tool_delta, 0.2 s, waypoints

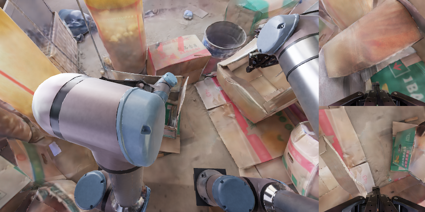R 378 440 378, -14 98 15, -99 -15 6, 0. L -140 767 343, -61 77 -17, 34 46 82, 0. Camera 945, -1 91 42, 100 1 0

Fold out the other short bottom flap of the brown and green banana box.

R500500500500500500499 L504503521500500500499
